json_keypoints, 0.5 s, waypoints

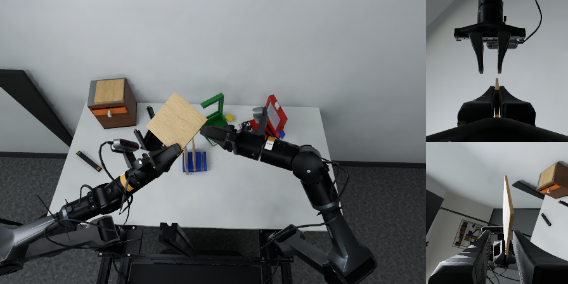R 185 -36 518, 36 93 -13, 34 -26 -90, 28. L 158 43 475, 47 -80 38, 33 -23 -91, 5. Camera -98 -50 1001, 47 1 -88, 3 -100 1
{"right": {"points": [141.7, -147.3, 533.8, 176.4, -30.1, 539.9, 192.8, -42.4, 496.9]}, "left": {"points": [101.1, 138.3, 429.6, 162.0, 39.8, 463.3, 153.8, 45.6, 486.0]}}

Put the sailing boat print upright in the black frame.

{"right": {"points": [144.9, -145.5, 535.2, 178.9, -28.2, 542.5, 196.2, -40.3, 499.6]}, "left": {"points": [99.9, 139.2, 434.2, 158.7, 42.0, 474.1, 151.6, 47.1, 492.1]}}
